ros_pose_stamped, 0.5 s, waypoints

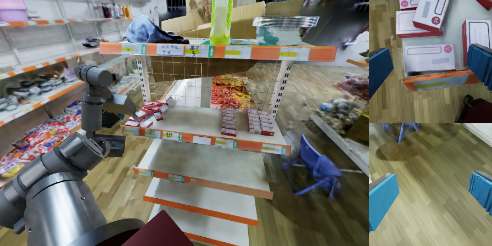R 505 -383 -236, 71 -3 -70, -5 -100 -2, 74. L 282 718 55, 45 25 -86, 49 -87 1, 74. Base. Head 48 33. Camera 26 58 458, 57 61 -55, 72 -69 -1
right_pose: {position: {x: 0.5049, y: -0.3826, z: -0.2364}, orientation: {x: 0.922, y: -0.029, z: 0.386, w: 0.002}}
right_gripper: {position: 0.0740}
left_pose: {position: {x: 0.2819, y: 0.7180, z: 0.0549}, orientation: {x: -0.932, y: -0.246, z: -0.257, w: 0.065}}
left_gripper: {position: 0.0740}
base: {forward: 0.0000, left: 0.0000, turn_left: 0.000}
head: {pan: 0.837, tilt: 0.575}

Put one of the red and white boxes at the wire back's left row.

right_pose: {position: {x: 0.5049, y: -0.3831, z: -0.2363}, orientation: {x: 0.922, y: -0.029, z: 0.386, w: 0.002}}
left_pose: {position: {x: 0.2878, y: 0.7198, z: 0.0336}, orientation: {x: -0.901, y: -0.240, z: -0.350, w: 0.091}}
base: {forward: -0.0003, left: 0.0000, turn_left: 0.001}
